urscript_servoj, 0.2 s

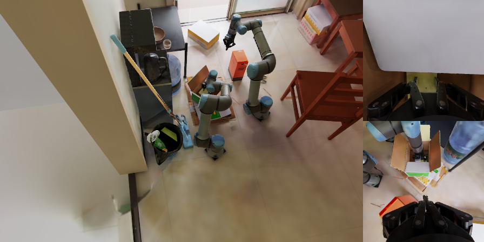R joints 67 -73 60 -66 -78 56, 585 -341 392, -9 27 -96, 98 20 -4, 0. L joints 40 -70 105 -126 -83 -150, 488 -24 86, 9 8 -99, -98 -18 -10, 49. Camera -453 1099 2271, 35 -30 -89, -64 -76 0
servoj([1.1768, -1.2664, 1.0540, -1.1601, -1.3604, 0.9735]) # right
rq_move(255) # right
servoj([0.6929, -1.2193, 1.8357, -2.1961, -1.4526, -2.6225]) # left
rq_move(111) # left

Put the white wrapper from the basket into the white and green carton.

servoj([0.6949, -1.2159, 1.8563, -2.2424, -1.4623, -2.6211]) # left
rq_move(225) # left
